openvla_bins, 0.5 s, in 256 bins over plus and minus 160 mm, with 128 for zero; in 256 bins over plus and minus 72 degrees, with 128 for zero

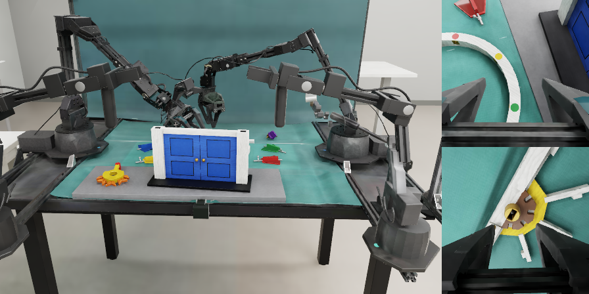R -35 -90 1368, 0 93 36, -42 -33 85, 42. L -66 -36 1147, 76 66 -2, -33 35 -88, 60. Camera 477, 0 -93 -36

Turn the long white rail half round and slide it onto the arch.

128 148 135 128 128 128 162 128 128 128 128 128 128 233
